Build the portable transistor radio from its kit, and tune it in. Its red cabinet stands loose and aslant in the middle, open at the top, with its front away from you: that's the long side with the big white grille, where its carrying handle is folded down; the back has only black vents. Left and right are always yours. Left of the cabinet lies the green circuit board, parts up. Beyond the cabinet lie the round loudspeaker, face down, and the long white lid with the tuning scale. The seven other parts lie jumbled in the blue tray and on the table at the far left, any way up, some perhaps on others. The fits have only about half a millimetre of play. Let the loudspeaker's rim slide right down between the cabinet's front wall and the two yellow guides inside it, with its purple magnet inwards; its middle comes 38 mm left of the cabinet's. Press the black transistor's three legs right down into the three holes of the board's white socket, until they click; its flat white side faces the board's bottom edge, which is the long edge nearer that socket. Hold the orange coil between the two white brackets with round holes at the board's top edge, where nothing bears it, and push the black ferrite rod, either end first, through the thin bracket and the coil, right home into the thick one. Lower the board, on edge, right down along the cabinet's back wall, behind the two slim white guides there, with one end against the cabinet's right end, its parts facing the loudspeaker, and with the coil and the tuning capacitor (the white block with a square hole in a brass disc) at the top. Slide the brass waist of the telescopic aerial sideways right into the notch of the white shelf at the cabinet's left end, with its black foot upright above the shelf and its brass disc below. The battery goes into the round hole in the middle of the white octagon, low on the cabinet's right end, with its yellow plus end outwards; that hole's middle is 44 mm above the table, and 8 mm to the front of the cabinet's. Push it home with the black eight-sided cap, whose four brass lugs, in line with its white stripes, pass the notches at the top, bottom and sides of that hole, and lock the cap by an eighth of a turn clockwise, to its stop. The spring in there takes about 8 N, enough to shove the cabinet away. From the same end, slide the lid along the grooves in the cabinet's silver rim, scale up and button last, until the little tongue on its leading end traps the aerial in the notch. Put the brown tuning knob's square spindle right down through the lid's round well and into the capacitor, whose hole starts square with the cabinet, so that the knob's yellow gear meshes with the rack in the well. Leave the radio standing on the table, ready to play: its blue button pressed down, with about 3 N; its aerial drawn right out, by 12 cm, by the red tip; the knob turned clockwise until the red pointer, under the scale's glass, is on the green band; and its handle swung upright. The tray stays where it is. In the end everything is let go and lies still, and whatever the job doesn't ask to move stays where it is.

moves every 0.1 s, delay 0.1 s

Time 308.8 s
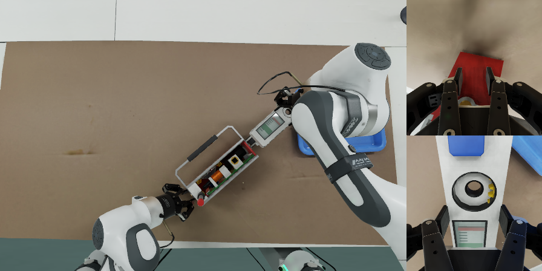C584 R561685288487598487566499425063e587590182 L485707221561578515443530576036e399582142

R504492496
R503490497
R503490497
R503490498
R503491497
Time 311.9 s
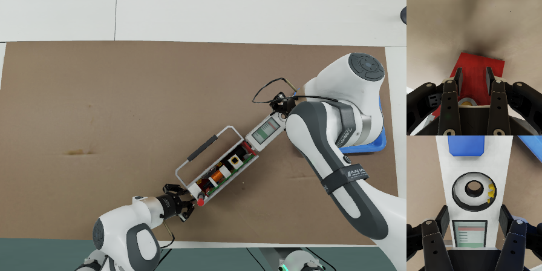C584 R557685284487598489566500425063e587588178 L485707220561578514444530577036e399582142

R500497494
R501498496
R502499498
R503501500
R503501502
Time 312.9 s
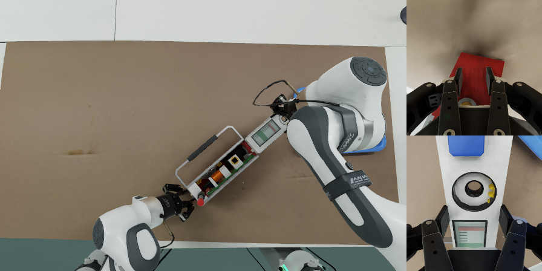C584 R557683282487599489565500424063e587587175 L485707220561578514443530577036e399582142

R500501502
R499501502
R499501502
R498501500
R496501499
R494501497
R493501496
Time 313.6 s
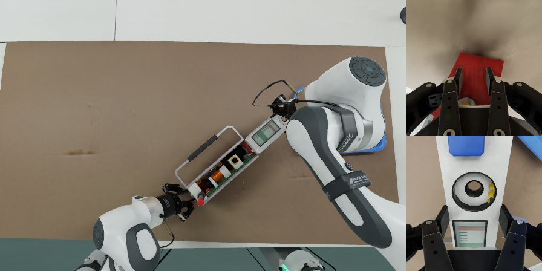C584 R557683282487599489565500424063e587587175 L485707221561578514443530577036e399582142

R494502495
R495502495
R495503494
R495503494
R493503493
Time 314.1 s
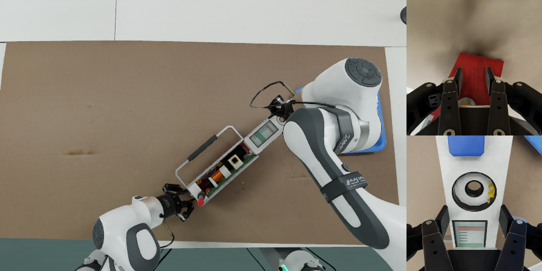C584 R555684282487599489565500424063e587587175 L485707221561578515443530576036e399582142

R492502492
R492502492
R492502492
R492502492
R492502492
R492502492
R492502492
R492501493
R496499496
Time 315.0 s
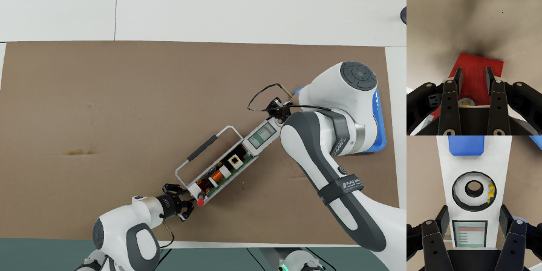C584 R553685280488599489565500424063e587587175 L485707220561578514443530576036e399582142

R501498499
R502498501
R503498501
R503498502
R503498502
R503498502
R502498501
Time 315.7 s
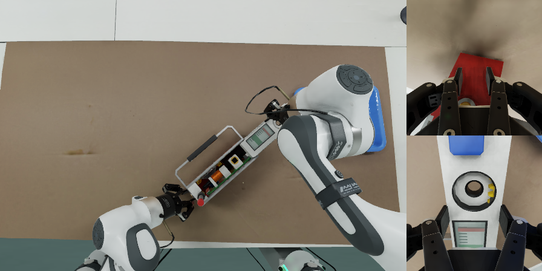C584 R553685279488599489565500424063e587587174 L485707220561578514443530576036e399582142

hold
R499498500
R499498500
R499498500
R496499499
R494499498
R492499495500499501490
R490499493
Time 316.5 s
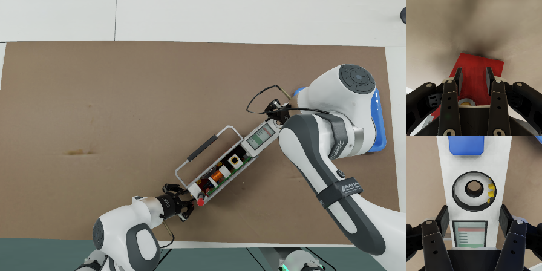C584 R553685279487599490565500424063e587587174 L485707220561578514443530577036e399582142

R488500491499499502490
R486500489
R486500488
R486500487
R486500486
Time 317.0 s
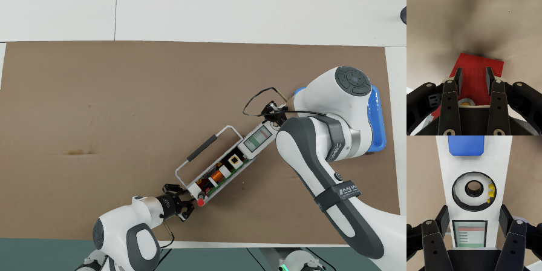C584 R550684277486598489566501425063e586586173 L485707220561578514443530577036e399582142

R486501486
R485501485
R485502484499502500490
R484503483
R482503482
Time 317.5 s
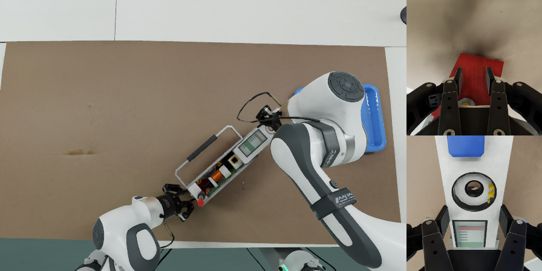C584 R545684274485598488566501425063e586585171 L485707220561578514443530576036e399582142

R480503480499502501490
R479503480
R479503479
R478503478
R475503476
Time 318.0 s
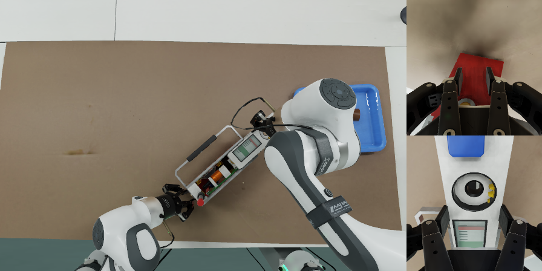C584 R540684269484598487566501425063e586585169 L485707220561578514443530576036e399582142

R473503474
R471502472
R471502472
R473502473
R473502474
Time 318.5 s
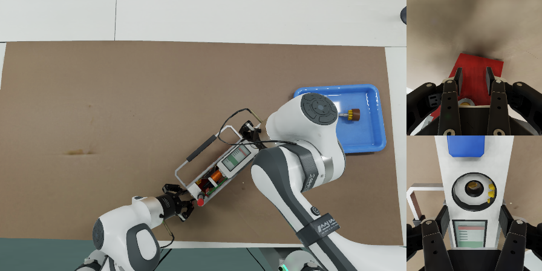C584 R531684261484598486566500425063e585583165 L484707220561578514443530576036e399582142

R474502474
R474502475
R475502476
R475502476
R480502480
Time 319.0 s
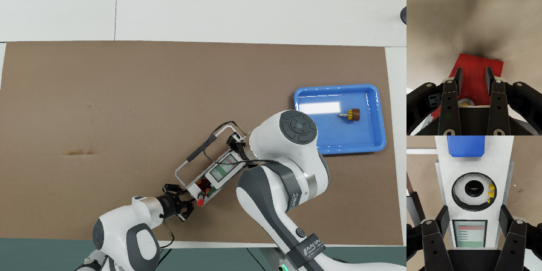C584 R521684253484598486566500425063e585583161 L484707220561578514443530576036e399582142

R484501484
R488501488
R490501490
R490502490
R489502489
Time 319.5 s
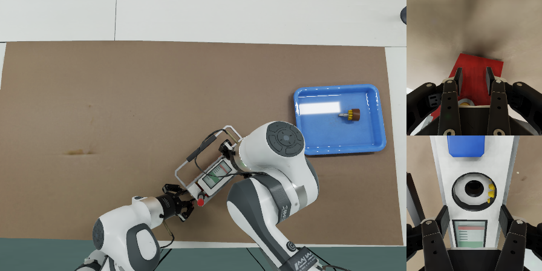C584 R516684248484598486566500425063e584582159 L484707220561578514443530576036e399582142

R488502489500502500490
R488502489
R486502487499501501490
R483502485
R483502485
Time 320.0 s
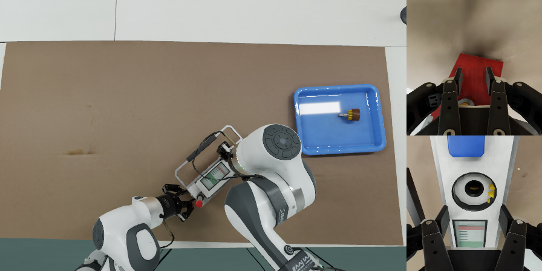C584 R514684247484598486566500425063e584582159 L484707220561578514443530576036e399582142

R483502485
R483502485
R483502485
R486502487
R488502489
R489502490500502501490
R492502492
R494502494
R495502495500502500490
R495502495
R495502495
R495502495
R495502495
R495502495
R495502495
R495502495
R495502495
R495502495
R495502495
R495502495
R495502495
R495502495
R497501498 L491493493500497500500
R499501500500500500490 L482488486500494500500
R499501500500500500514 L474478480499493500500
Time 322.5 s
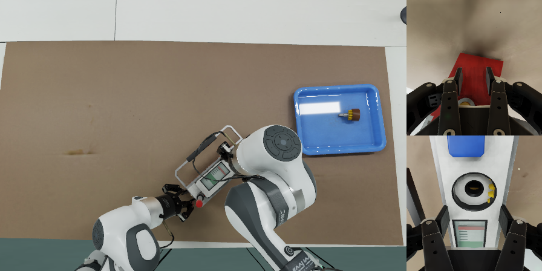C584 R515684247484598487566501425063e584582159 L484707220561578515443530576036e398582140

R499501500500500500514 L467472473499492500500
R499501500500500500514 L465467472498495501500
R501501501500500500509 L464463476498498502500
R505503503 L469471481498499502500
R507505505 L471472485498499503500
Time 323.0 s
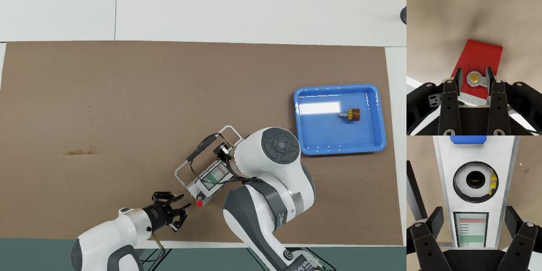C584 R513683246483598487566501425077e584582158 L479692217562576520438531572036e390585120

R506505504 L472473486497500503500
R504505503 L476480488497500504500
R504489503 L473489497499507505500
R504474505 L470500506502513507500
R504471505 L472509508501513507500
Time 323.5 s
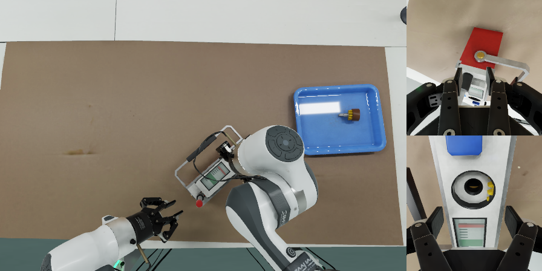C584 R514683247483598487565501424077e585582158 L473678215563575520441530575036e383591105

R504459503 L474512513502516508500
R504453501 L477511515502518508500e513488523
R503456500 L480511515502518508500
R517468505504493499500 L479512519502520508500
R532481511508487500500 L478514523502522509500
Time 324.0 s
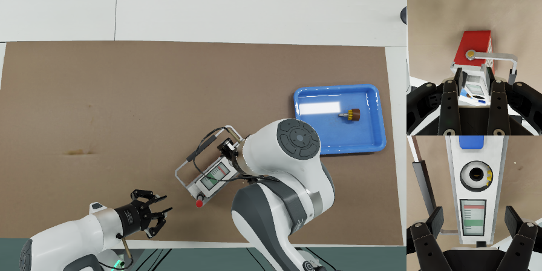C584 R515670248482597487566503425077e586581155 L466676219562577514454521587036e384590106

R533492510508487500500 L482516519501518508500
R542497512509484501500 L481516522501519508500
R546500513512482501500 L480517522501522508500
R538500510511484501500 L482517518500518507500
R542499510512483501500 L479516521500520508500
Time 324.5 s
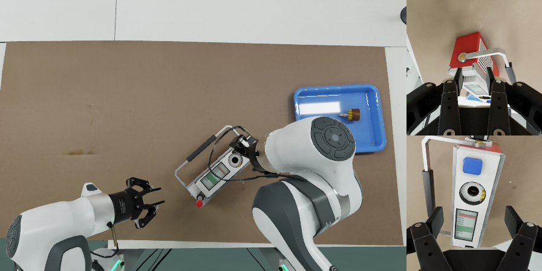C584 R525667253480598493577512437077e589580151 L461674226559580507474511596036e386587113

R544498510513481501500 L477516522501521509500
R537498508511484501500 L480517518500518508500
R541498509512484501500 L479516521501519507500
R543498511513482502500 L477517522501522508500
R535498508511485501500 L479518518500519508500
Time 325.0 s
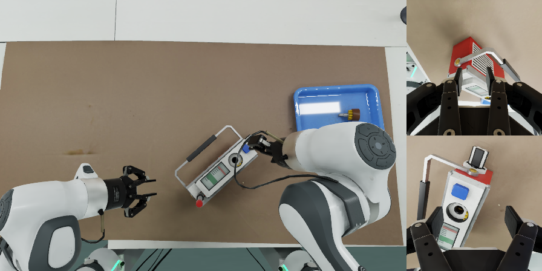C584 R538667258476597502586522454077e593580146 L456672232556583501495503600036e387584121

R539498509511483502500 L477517521501520508500
R540498509512482503500 L476518523501521508500
R532498507510484503500 L478519519500518508500
R535498508510484504500 L477518521500519508500
R536497509511482505500 L475518523501522509500
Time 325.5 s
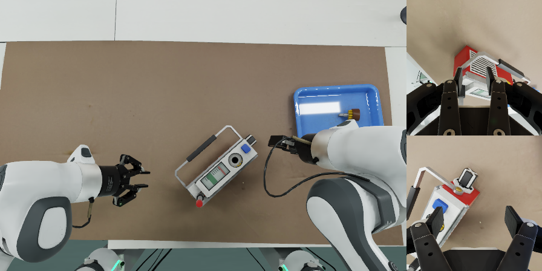C584 R552668262473596510593528475077e597579142 L451670238550586495517495598036e388582129

R528496507510485504500 L478519519500518508500
R532496509511484505500 L476518522501520508500
R534496509512482505500 L474519523501522509500
R527496507510485505500 L476520519500518508500
R531496508510484505500 L475519522500519508500
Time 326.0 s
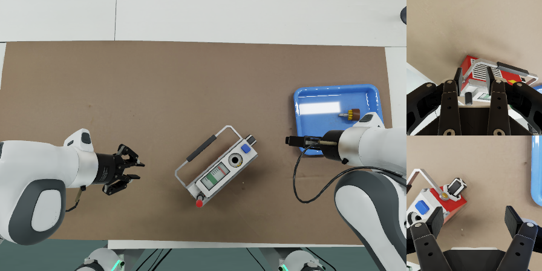C584 R565667267467593516594534498077e600579141 L446668245544590492539490591036e389581137

R533496510511482505500 L473519524501521509500
R526496508510485504500 L475520520500518508500
R531497511511484504490 L474519522500519508500
R533497513512482505490 L473520524501522509500
R525497511509484504491 L475520520500518508500
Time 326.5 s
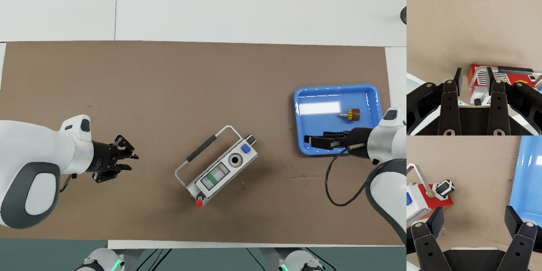C584 R577667270459589520591537520072e602580141 L441666251537592490558486580036e389581143

R530498514510483504500 L474520522500519509500
R531499516510481504500 L472520524501521509500
R524499516508484504500 L475521520500518508500
R529500520508483504500 L473520523501519509500
R532500523509481503500 L471520524501521509500
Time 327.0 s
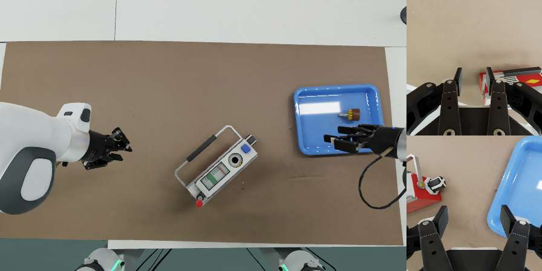C584 R590666272451584524583537542067e605580143 L436665257529595490575484564036e390581149

R525500521507483502500 L474520521500518509500
R530501523508482502500 L473520523500520509500
R532501524509481503500 L471520525501522510500
R526501521507484502500 L474521521500518509500
R533502523508483502500 L473521523500519509500
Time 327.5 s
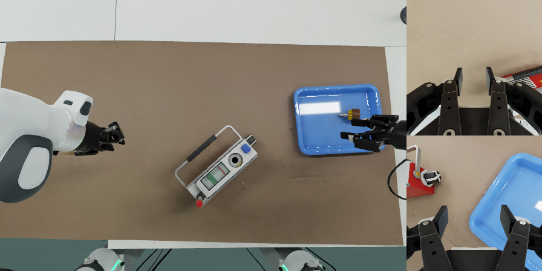C584 R601666276442578524571534561067e605581151 L430663264521597491588485544036e391582153

R536501524509481502500 L471521525501521509500
R530501521508483502500 L474521521500518508500
R537503522508482501500 L472521523500519509500
R539504523510481501500 L471520525501521510500
R531503521508483501500 L474521522500517509500
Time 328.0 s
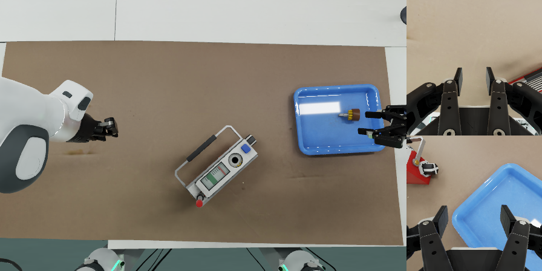C584 R614665281434572521555527579067e603584166 L425661271514599495597488520036e391582157

R536508522508482501500 L473521524501518509500
R538512523509481501500 L471521526501520509500
R531511520507483501500 L473522523501518509500
R533519520507483501500 L474522525501518509500
R532525521508482501500 L474522526502519509500
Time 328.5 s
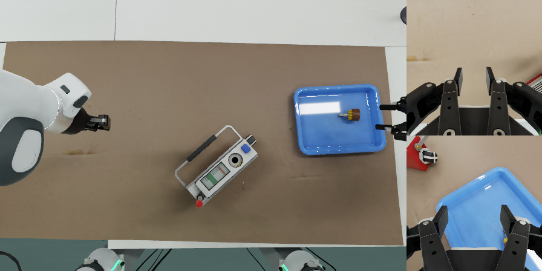C584 R626667285429568518541519589067e605590180 L420659276508600499600492501036e391583159

R529526520508482501500 L475522526502518509500
R528533519507483501500 L478524521500513508500
R526539517506484501500 L482525516498508506500
R523542516506484501500 L485526512497504506500
R520545515505485502500 L486526511497503505500
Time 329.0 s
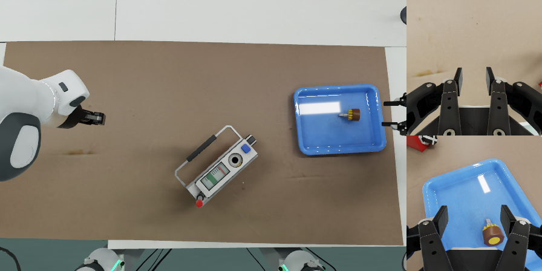C584 R637677289425564514526510596067e612601194 L417658280505600503599496486036e391583161

R519546514505485502500 L486527510497502505500
R517544513504486502500 L486527510497502505500
R512534511503489501500 L489525509497502504500
R509529510502490501500 L493519507498501503500
R506524509502491500500 L497510504
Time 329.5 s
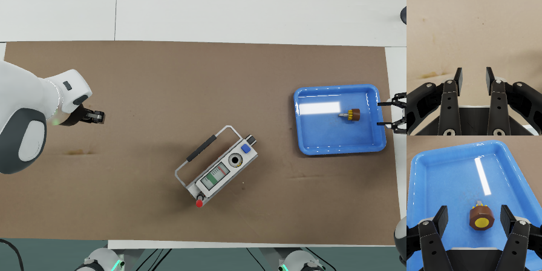C584 R645692292422562509515504599067e620614203 L413663282501600501599499484036e391584164

R504520508502491500500 L499501501
R503518507502492501500 L500496499
R502517506502492501500 L501494497
R502515505501493501500 L500496496
R501514504501493501500 L500498495
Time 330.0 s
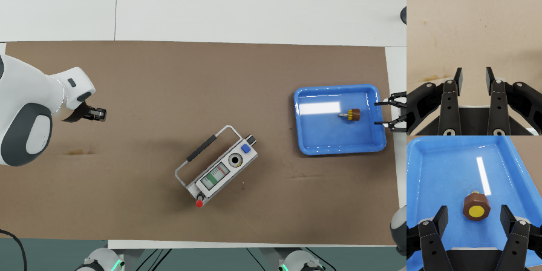C584 R648698294421562507510501600067e624620206 L413665284500600500599500483036e392585167

R500513504501493501500 L500498494
R500513504501493501500 L500498494
R499513504501494501500 L500499494
R498510504500495501500 L500499495
R497508503500495501500 L500501495
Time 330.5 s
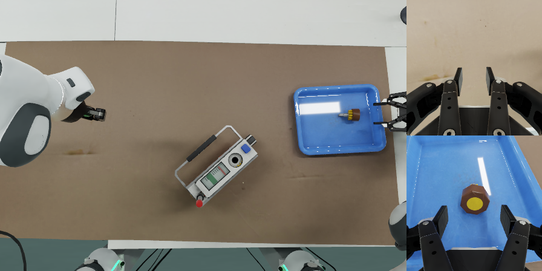C584 R650702295421561506507499600067e626624207 L413665284500600500599500483036e392584166

R496505502499495500500 L500502496
R495504502499495500500 L501502497
R495504502499495500500
R495504501499495500500
R497505502499496500500
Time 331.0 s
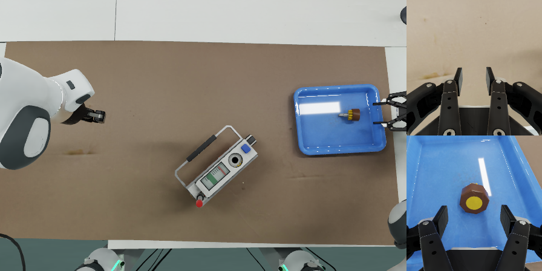C584 R649702295421561505506499600067e627625207 L413665283500600500599500483036e391584165

R499505502 L501500502
R500503501 L501500502
L501500502
R502498499 L501500502
R502496499 L501500502
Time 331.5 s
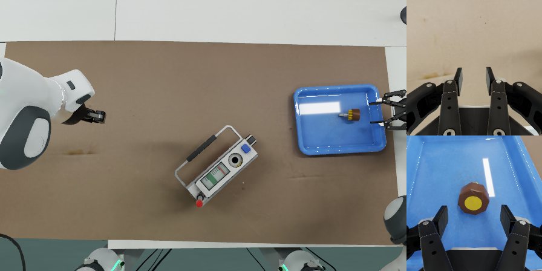C584 R648704295421561502502500600067e628629209 L413665283500600500599500483036e391584165

R501497499
R500498499
R498499500
R498499500
R498499500
R498499499
R490505499
R483510500
R482511500
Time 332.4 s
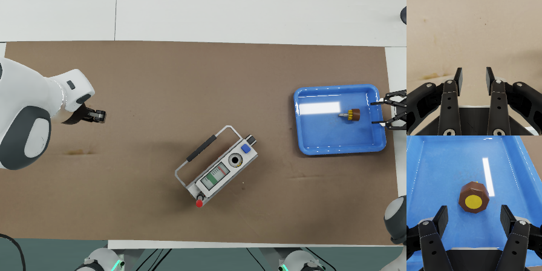C584 R649704295421561502502500600067e628629209 L413665283500600500599500484036e391584165

R480513501
R481512501
R483510501
R487506500
R488504500
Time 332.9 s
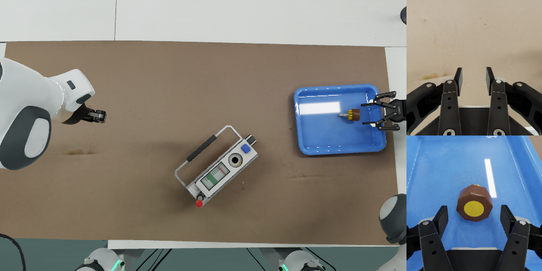C584 R643709295420560500501501600067e625628210 L413665283500600500599500484036e391584165

R489503500
R489504501
R488505501
R487505501
R489504501
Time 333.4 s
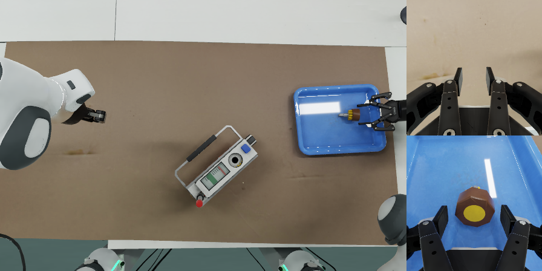C584 R641710295420560500501501600067e623627210 L413665283500600500599500484036e391584165

R491502501
R493500501
R495499501
R495499501
R495499500
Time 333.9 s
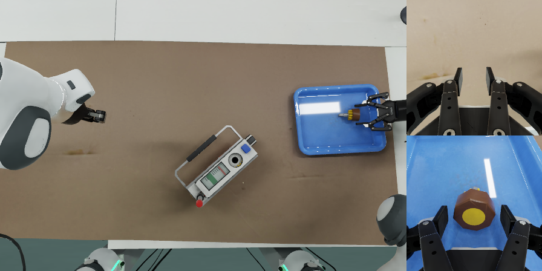C584 R639711295420560501502501600067e622627210 L413665283500600500599500484036e391584165

R496499499
R498500499
hold
R502501499
R502502499
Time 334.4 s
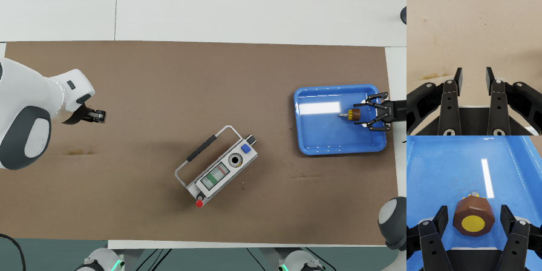C584 R638711296420560503503500600067e621624209 L413665283500600500599500484036e391584165

R502501499
R502501499
R502501499
R502501499
R502501499
R502501499
R502501499500499499460
R502501500500499500460
R502501500500499500460
R502501501500499500460
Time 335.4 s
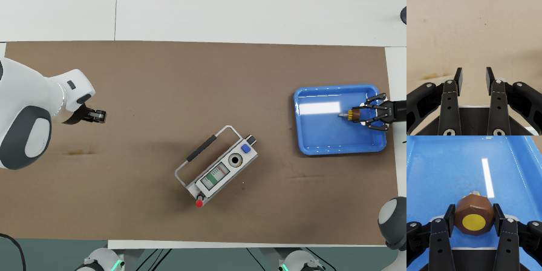C584 R638711295421561503503500600049e621624209 L413665283500600500599500484036e391584165

R502501500500500500460
R502501500500500500460
R501501501
R501501501
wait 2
R500481501
R500461501
R499441500
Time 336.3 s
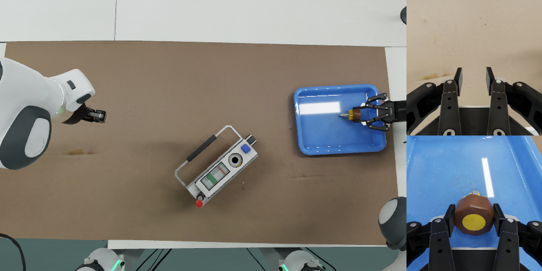C584 R639709296421561503502499600049e621623208 L413665283500600500599500484036e391584165

R497426498
R496439497
R496459496
R495481495497501502490
R494494495497501502490
